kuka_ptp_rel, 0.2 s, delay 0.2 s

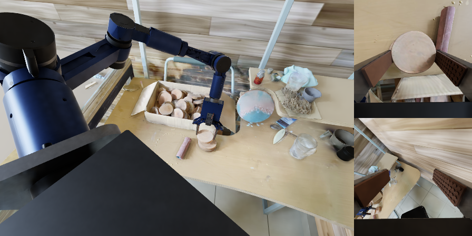R joints 85 -60 -144 85 122 47, 325 -510 480, 77 -1 -64, -35 -85 -40, 75. L joints 15 59 -59 65 -76 -57, 424 234 66, -31 -14 -94, -42 91 0, 73. Torso joints 149. Base. Head 42 50. Camera 8 42 720, 48 43 -77, 67 -75 0

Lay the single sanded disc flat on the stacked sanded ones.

L: PTP_REL {A1 0.75, A2 1.08, A3 1.32, A4 0.20, A5 0.48, A6 0.49}
L: GRIP(58.6)
